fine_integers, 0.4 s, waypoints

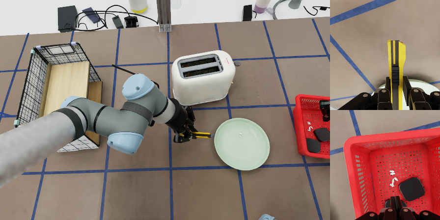R 445 -528 114, 0 0 -100, -24 -97 0, 3. L 415 -85 85, -16 -48 -87, 95 -31 0, 20. Camera 173 -23 799, 43 4 -90, -2 -100 -6
44518,-52776,11368,-31150,3797,41,323,41534,-8472,8537,22476,16223,-6034,2037

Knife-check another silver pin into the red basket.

44531,-52946,9576,-31133,3872,31,0,41550,-8481,8538,22511,16245,-6054,0
